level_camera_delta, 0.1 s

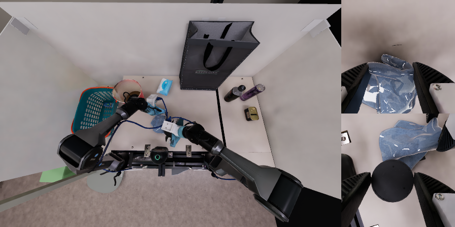R -4 606 64, -43 90 12, 33 3 94, 73. L -73 646 187, 37 93 5, 91 -35 -20, 69. Camera 690, 0 96 28, 100 0 0

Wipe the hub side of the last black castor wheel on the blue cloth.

R486497502503498501482 L497506500499500502476
